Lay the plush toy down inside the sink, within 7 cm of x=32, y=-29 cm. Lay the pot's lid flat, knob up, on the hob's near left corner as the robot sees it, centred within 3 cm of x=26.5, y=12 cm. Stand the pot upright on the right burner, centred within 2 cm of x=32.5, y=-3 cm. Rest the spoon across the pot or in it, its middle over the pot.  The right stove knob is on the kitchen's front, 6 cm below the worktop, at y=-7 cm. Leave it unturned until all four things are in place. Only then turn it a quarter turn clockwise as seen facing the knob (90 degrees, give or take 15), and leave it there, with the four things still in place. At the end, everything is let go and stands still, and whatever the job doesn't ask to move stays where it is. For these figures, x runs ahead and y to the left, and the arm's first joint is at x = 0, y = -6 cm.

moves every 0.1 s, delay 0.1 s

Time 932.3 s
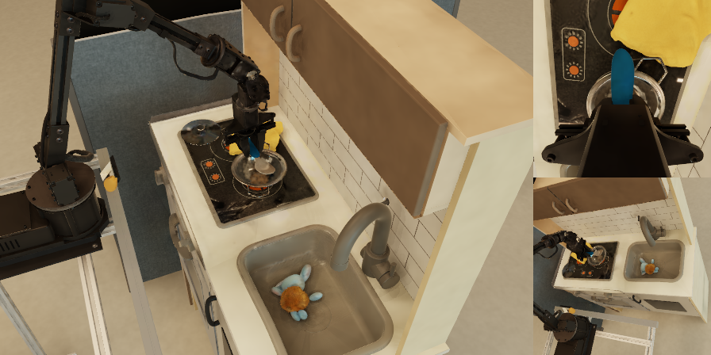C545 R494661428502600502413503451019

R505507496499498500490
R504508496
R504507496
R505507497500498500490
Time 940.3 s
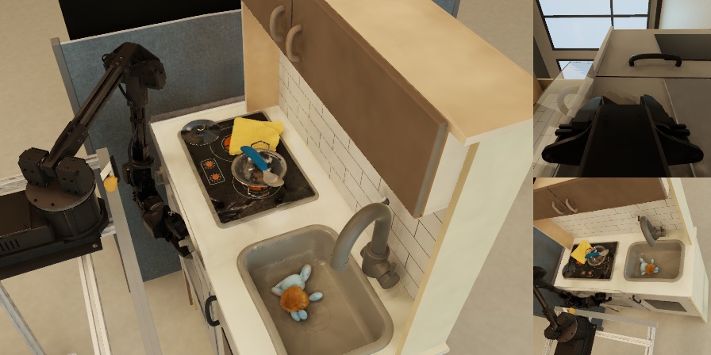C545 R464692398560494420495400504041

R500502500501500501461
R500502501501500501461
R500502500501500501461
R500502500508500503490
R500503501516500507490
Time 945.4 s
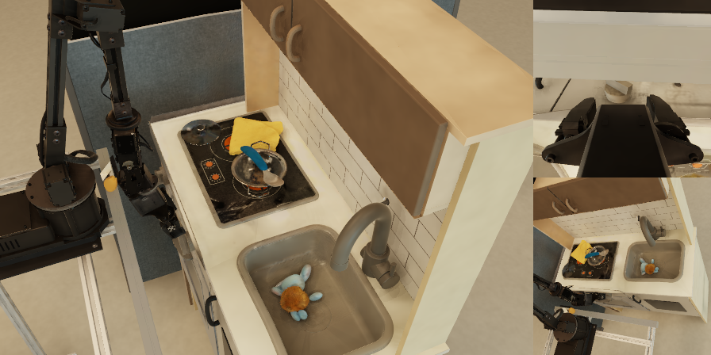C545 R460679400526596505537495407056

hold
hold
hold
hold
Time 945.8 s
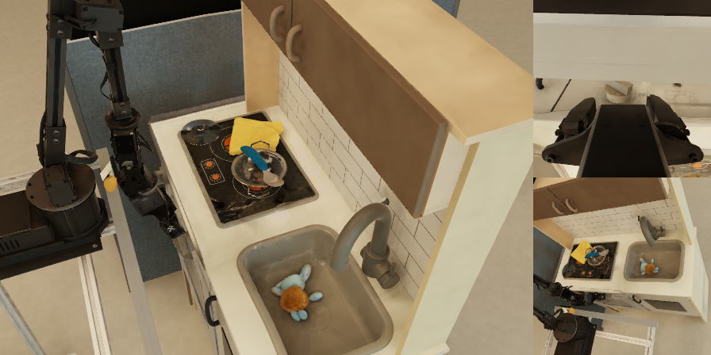C545 R459679400526596505537495407056

hold
hold
hold
hold
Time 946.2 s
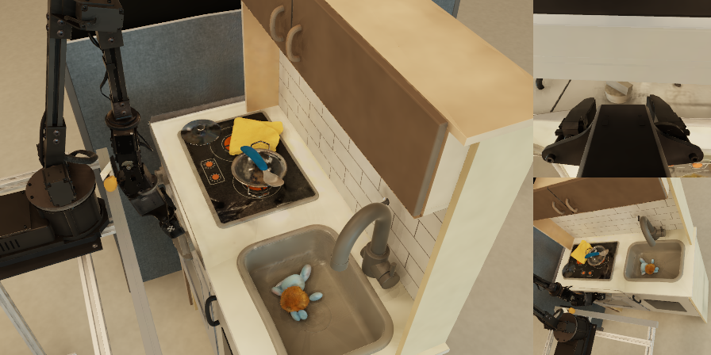C545 R459679400526597505537495407056

hold
hold
hold
hold
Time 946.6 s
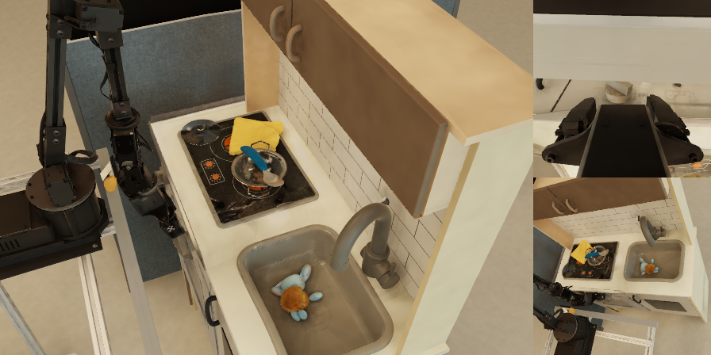C545 R459679400526596505537495407056

done
